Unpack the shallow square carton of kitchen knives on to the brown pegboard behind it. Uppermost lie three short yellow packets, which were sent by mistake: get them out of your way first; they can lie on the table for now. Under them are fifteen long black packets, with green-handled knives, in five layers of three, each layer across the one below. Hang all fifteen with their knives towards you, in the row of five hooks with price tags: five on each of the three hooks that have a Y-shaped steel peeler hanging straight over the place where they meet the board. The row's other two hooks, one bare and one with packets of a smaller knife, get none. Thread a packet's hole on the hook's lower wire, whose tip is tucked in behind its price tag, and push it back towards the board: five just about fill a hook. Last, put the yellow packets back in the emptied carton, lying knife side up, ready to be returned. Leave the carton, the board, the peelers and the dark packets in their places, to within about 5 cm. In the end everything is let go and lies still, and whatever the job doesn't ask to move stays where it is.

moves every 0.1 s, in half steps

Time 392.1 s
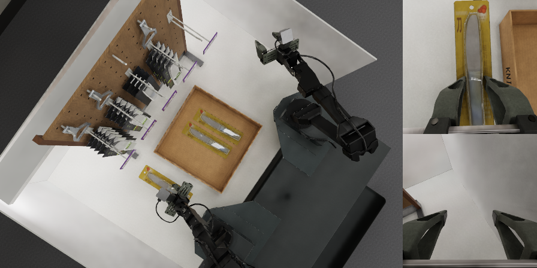C587 R561792356458556572411491456069 L469836207461588528553496585028

L541496545
L552492564
L536496543
L535500539497498499490
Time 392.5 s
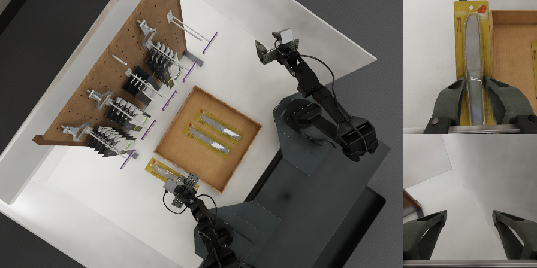C587 R561792356458556572411491456069 L476834215461588528552496585028

L541502545494496499490
L556500559493502497490
L540502538494504499490
L539506534493500497490
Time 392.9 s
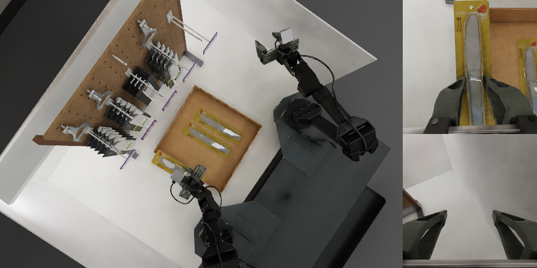C587 R561792356458556572411491456069 L483833224462588527552496586028

L548508540493500497490
L563508552492502498490
L545506535494504499490
L546510530493502497490
